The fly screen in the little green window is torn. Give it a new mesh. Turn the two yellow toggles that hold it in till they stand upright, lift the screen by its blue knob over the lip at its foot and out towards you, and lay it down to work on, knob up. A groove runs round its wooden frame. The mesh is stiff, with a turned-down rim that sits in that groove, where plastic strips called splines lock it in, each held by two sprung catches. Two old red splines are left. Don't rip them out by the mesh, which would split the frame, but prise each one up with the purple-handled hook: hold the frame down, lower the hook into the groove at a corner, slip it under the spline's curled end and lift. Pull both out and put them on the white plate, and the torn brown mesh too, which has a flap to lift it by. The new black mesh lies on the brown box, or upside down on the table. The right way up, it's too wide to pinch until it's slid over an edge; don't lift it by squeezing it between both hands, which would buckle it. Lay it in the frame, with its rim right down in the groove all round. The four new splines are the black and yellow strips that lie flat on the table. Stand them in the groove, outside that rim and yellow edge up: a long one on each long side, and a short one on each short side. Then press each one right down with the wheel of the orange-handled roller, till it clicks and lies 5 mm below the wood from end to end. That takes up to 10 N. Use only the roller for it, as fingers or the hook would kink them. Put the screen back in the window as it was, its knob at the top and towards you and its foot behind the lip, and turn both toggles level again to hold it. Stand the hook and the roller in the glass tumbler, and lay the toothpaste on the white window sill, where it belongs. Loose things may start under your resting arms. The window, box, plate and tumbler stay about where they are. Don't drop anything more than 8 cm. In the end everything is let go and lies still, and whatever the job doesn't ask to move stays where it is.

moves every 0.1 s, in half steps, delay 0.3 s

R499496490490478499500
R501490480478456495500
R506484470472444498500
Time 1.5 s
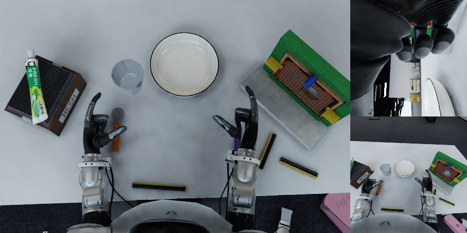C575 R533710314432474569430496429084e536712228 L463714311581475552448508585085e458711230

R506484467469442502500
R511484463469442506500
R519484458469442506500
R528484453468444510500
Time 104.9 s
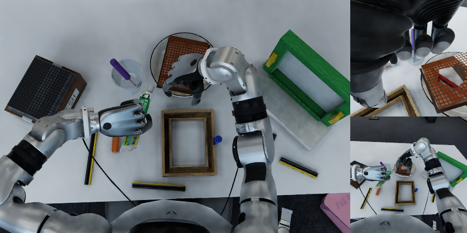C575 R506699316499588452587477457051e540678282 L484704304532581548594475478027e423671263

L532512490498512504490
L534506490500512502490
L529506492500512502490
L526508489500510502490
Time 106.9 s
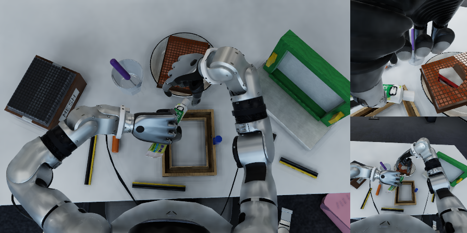C575 R506699316499588452587477457052e540678282 L498709300537584540590478463027e431678272

hold
R493518493502502498500
R488536486504502497500
R486542484507502495505
R485536488509502495505
R489524493506502497500
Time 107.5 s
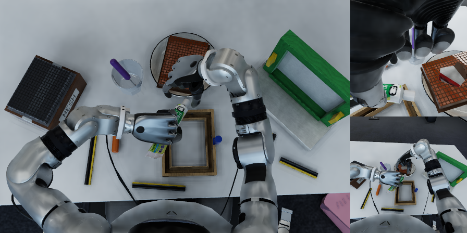C575 R505702315498587451587477456052e540681281 L498709300537584539590478463026e431678272

R493520493e515510492
R495518491e517506494
R495518489
R491510491
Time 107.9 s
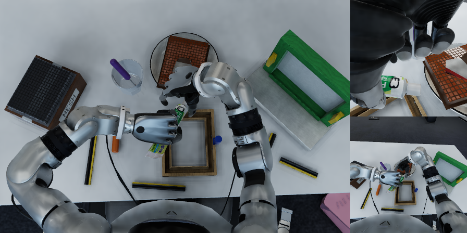C575 R504708313500589455586477454055e541686279 L498709300537584539590478463026e431678272

R497508496
R497512494
R499514494
R499516494
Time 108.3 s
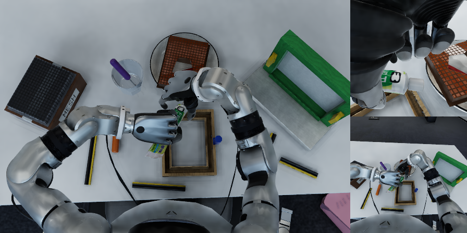C575 R504710311500589454586477454055e543688277 L498709300537584539590478463026e431678272

R501510496
R500506498
hold
R500502502502500498479
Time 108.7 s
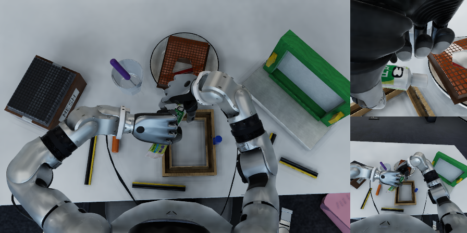C575 R504713310500589454586477455055e543689276 L498709300537584539590478463026e431678272

R500502502502500498479
R500500500502500498468
R498500500500500500477
R500500500500500500488
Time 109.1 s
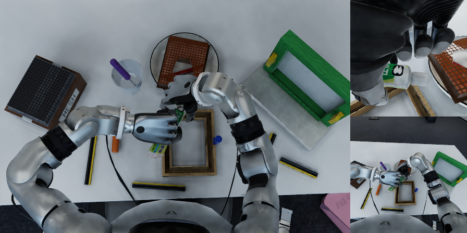C575 R504713310500589455586477454037e543689276 L498709300537584539590478463026e431678272

R500500500500500500489
R500500500500500500489
hold
hold
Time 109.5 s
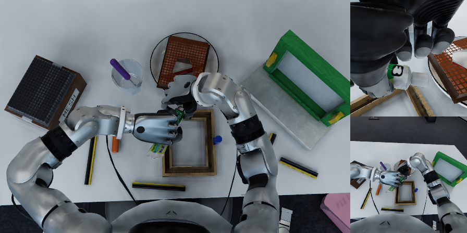C575 R504713310500589455586477454026e544689276 L498708300538584540590477463026e431678272

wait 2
L500500500500500502514
L500500500498500502511
L500500500498500500525
L502498500500502498523
L502498500500502498512
hold
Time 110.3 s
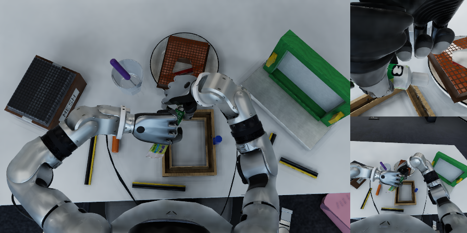C575 R504713310500589455586477454026e543689276 L498709300536585539590478463041e431678272

hold
hold
hold
L490474501
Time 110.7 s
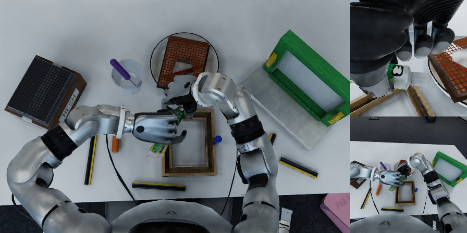C575 R504713310500589455586477454026e543689276 L498709300537584539590478463052e431677272

L480448501
L471434504498496498500
L468434512499490496500
L457448537502468488494
L446458560504448482494
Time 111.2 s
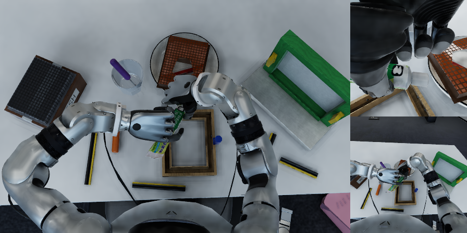C575 R504713310500589455586477454026e543689276 L495702301537584540590478463052e429674271

R530496504503518490490 L438466577507434479491
R561492508508538483490 L435466582507430477492
R582488508511552475490 L429470582503428476491
R581484510513556475490e554502471 L423474579501428478494
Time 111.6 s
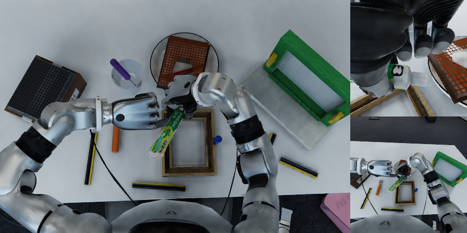C575 R505713310500589455585476452026e545690275 L486696310531581550595472487046e425671267

R581486510515558478490e554498471 L418482576497428479491
R580492508513558479490 L412488573493428479493
R572496503512556483490 L409494569489428478491
R578496506514560484490 L405500564486428480494
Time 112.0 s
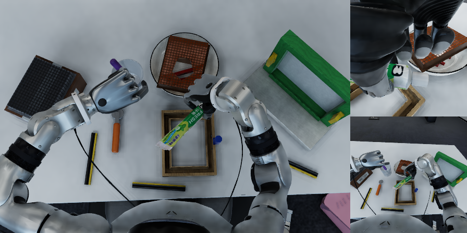C575 R521711312499592461560469426026e553692270 L475693323517579559588461527034e423672262

R582496506516562486490 L406508557483430478492
R582496504516562486490e534496470 L405514552479432477493e509526507
R582498502516562488490e534492470 L403522546477432477491e513528510
R581502500514562488490 L402524542477432477494
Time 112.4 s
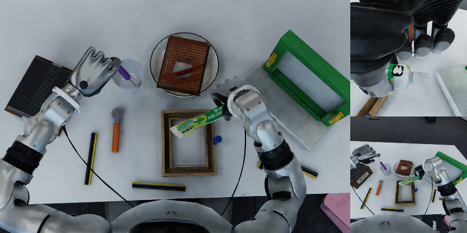C575 R533712311495594467528470409026e559693264 L460694335502583556564456563022e423675261

R575506497515562490490 L401528536475432477495
R581504496516564488490 L405532532471436474500
R583504495518564488490 L408536527469438474492
R584504493520564488490 L406542522469438474493
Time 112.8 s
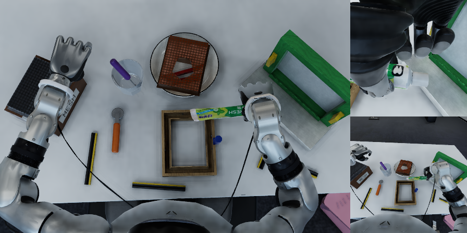C575 R547713311491597476492476403026e563693259 L445699343494591542527461588010e426679264

R584506491520564488490 L436530512480458483500
R584506489520564488490e508502483 L463514503489478495500
R578510490520562488490e504502488 L486502498496494499500
R574514489518560486490 L496498499
